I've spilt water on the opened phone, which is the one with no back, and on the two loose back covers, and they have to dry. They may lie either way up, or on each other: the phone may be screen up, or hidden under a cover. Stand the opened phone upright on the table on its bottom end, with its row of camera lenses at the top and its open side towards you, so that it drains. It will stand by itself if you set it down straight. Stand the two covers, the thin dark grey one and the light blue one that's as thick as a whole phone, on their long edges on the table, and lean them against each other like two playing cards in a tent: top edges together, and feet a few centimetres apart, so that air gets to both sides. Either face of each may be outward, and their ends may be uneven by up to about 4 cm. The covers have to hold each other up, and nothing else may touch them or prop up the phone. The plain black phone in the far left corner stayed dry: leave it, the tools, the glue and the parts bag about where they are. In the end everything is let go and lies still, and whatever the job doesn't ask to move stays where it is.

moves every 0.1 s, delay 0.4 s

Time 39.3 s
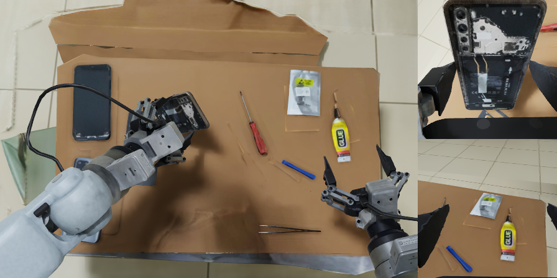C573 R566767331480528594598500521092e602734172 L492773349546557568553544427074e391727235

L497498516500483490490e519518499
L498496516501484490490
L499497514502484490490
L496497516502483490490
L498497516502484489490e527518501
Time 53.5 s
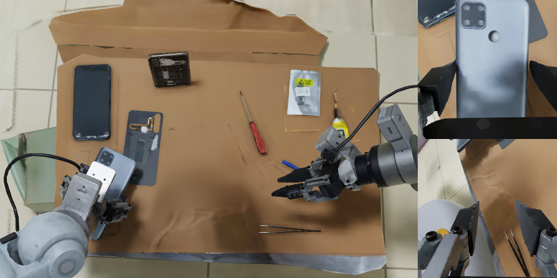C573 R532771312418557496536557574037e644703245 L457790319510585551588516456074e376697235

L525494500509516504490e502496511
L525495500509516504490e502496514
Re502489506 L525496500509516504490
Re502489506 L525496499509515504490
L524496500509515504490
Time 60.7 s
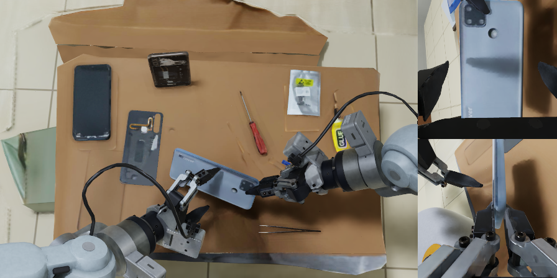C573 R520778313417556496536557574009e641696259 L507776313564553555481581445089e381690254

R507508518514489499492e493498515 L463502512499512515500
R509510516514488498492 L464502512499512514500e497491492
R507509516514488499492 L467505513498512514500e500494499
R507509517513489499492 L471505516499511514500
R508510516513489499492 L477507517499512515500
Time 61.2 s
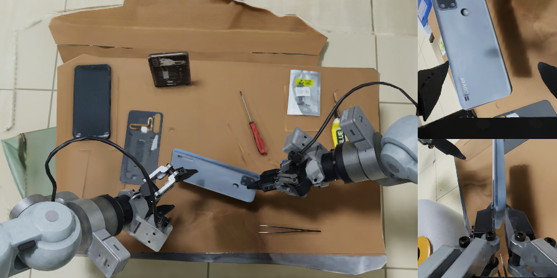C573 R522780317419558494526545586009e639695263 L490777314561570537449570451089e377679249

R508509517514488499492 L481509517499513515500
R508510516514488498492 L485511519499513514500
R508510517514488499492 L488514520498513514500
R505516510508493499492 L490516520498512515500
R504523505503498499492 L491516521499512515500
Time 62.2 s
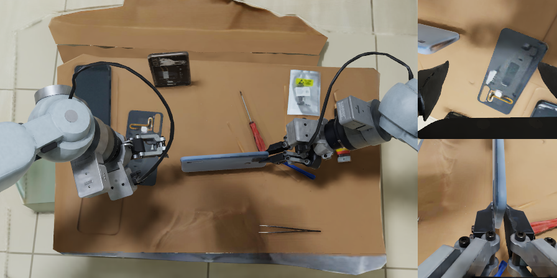C573 R527791331423563492494506600009e632699273 L473788328527596507405528484089e392672273

L497511511499508509500
L494508506499504505500
L496507505499503504500
L495507505499504505500
L497507505499505505500e517495512
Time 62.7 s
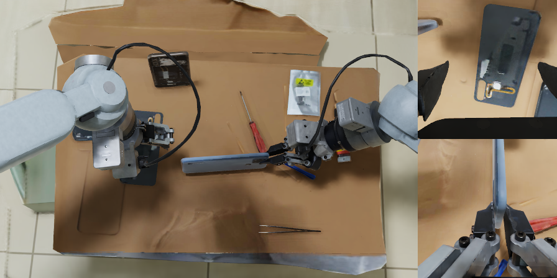C573 R527791331423563492494505600009e632700272 L472792335513599503401513497089e403672283

L496507505499504505500e517494511
L496504506500503505500
L496504506500503505500
L496504505499503504500
L497502503
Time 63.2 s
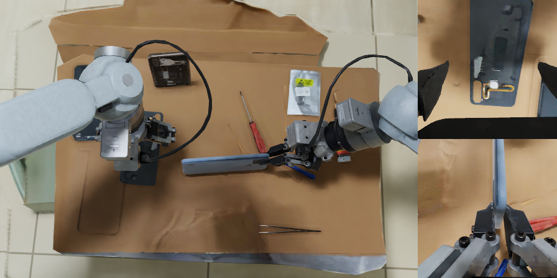C573 R527792330423563492494506600009e632700272 L470796338504600501400504505089e410671289

L497502500e503496502
L498502498e502496501
hold
hold
hold
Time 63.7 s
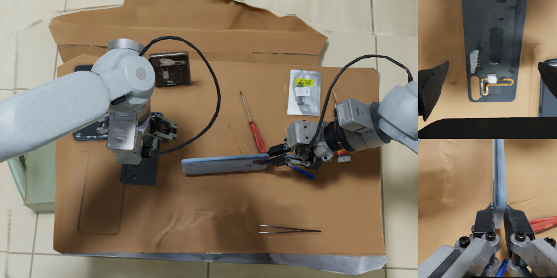C573 R527792330423563492494506600009e632700272 L470796340499600500400499509089e415671292

R500503500
R500506500
R500505501
R499504501
R499504500
R499505499
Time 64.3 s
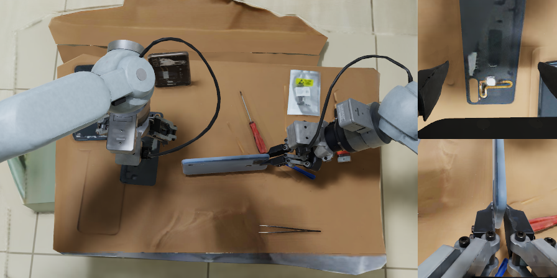C573 R527793330423563492494506600009e632700272 L469797340499600500400499509089e415670292

R500506500
R500500500
R500500500
hold
hold
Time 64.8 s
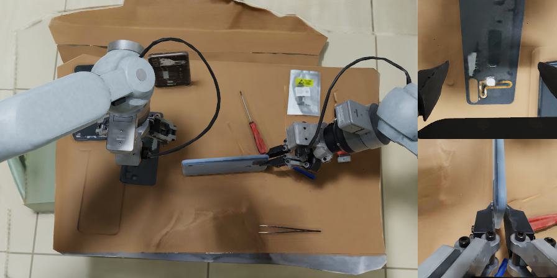C573 R527794331423563492494506600009e631701273 L469797340499600500400499509089e415670292

hold
L500503501
L500506501
L500507501
L499508500
L499508501e506498503
L499508501e508496504
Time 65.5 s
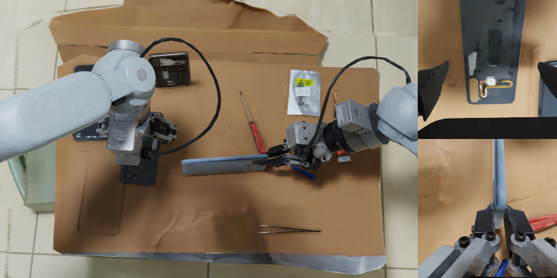C573 R527794331423563492494506600009e631701273 L469797340499600500400499509089e416670292

L499506503
L499506503
L499507501
L499509499
L499509500e506499503
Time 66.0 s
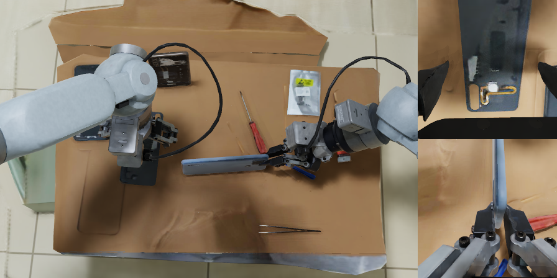C573 R527794331423563492494506600009e631701273 L470801340499600500400499509089e418671294

L499508500e507497503
L498505501
L499504502
L500506501
L499507500
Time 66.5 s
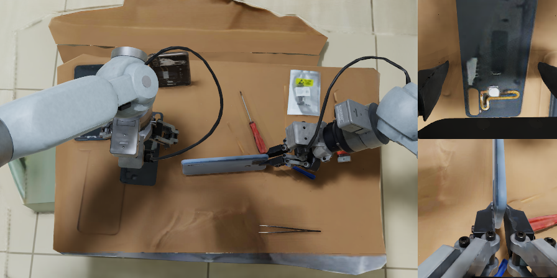C573 R527794331423563492494506600009e631701273 L470805340499600500400499509089e420672295

L499509499e506500503
L500500500
L500500500
hold
hold
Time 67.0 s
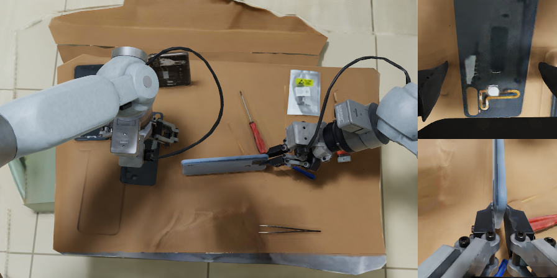C573 R527794331423563492494506600009e631701273 L470805342499600501400499509091e421671295

hold
L499498500501500500500
L499496500
L499497500501499499465
L499498501501499499465
L499500500500500500474
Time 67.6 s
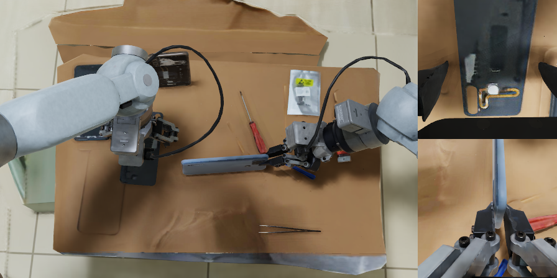C573 R527794331423563492494506600009e631701273 L470805342499600501400499509090e421671295

L499500500500500500484
L499500500500500500484
L499500500500500500484
hold
hold
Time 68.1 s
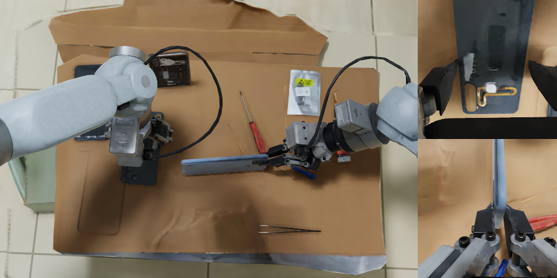C573 R527794331423563492494506600009e631701273 L469804342499600502400499508073e420671295

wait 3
R500500500500500500528
R500500500500500500528
R500499500500500501522
R499499501500500501508
R499499501
R499498500
hold
hold
R509492501 L501485500500498498490
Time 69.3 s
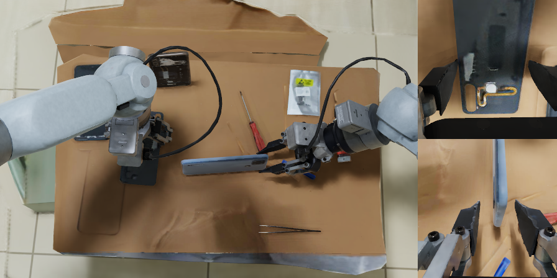C573 R527795331423563492494506600035e631701273 L469804342499600501400499508073e419670294

R518485502 L501470499501497496490
R515487504 L501476502502498498490
R510486500499503500500 L505479499503494494490
R510482495497505501500 L507475496504489488490
R506482491494508501500 L507470497505487486490
R499484486492511502500 L512473493504488486490
R494485483492512502500 L518479489504488486490
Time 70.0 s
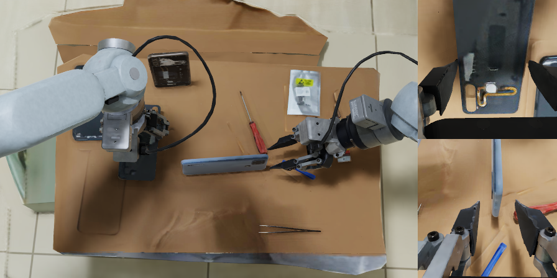C573 R532789331423563492495507600035e634698269 L470794341505600504400505502073e413665290

R495487481491511501500 L520482487505488486490
R494486481491511502500 L524486482504488486490
R495486482492512502500 L526488481504488486490
R495487481492511502500 L528490480504489486490
R494486481491511502500 L528492478503488486490
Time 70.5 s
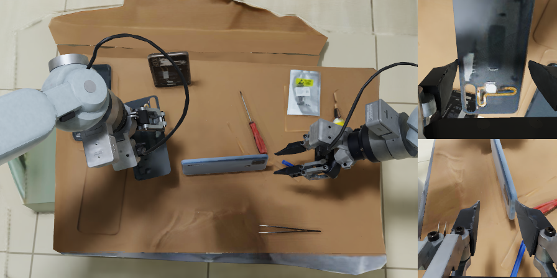C573 R533782326420560499513519597035e640694261 L474783339526595516406528482073e399663278

R495486482491511502500 L528491478504488486490
R495486482491511502500 L528491478504488486490
R494486482491511502500 L528492478503489486490
R494486481492511501500 L527491479503489486490e491525487
R496492487495506500500 L516495486502493492490e494518491
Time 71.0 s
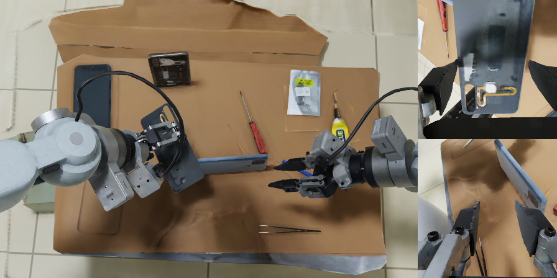C573 R531774317419557509535537586035e645688250 L488776331544583535425555463073e388669267

R496493488496505501500 L515496486502494493490
R498492490495508501500 L516493491503492491490
R497492488495507501500 L517497485501493491490
R497495492497503501500 L509498492501496495490
R498497493497502501500 L508498492500497497490
